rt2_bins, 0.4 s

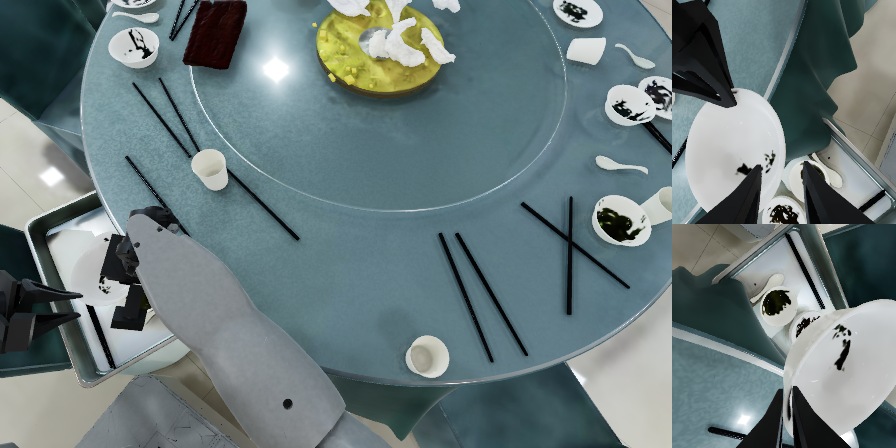R 403 147 81, -22 38 -90, -48 76 44, 6. L 304 180 105, 55 -38 -74, -83 -37 -43, 28. Camera 421 -213 737, 36 19 -91, 57 -82 5

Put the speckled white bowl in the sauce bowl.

0 127 128 127 128 128 130 255 132 123 123 128 128 127 169
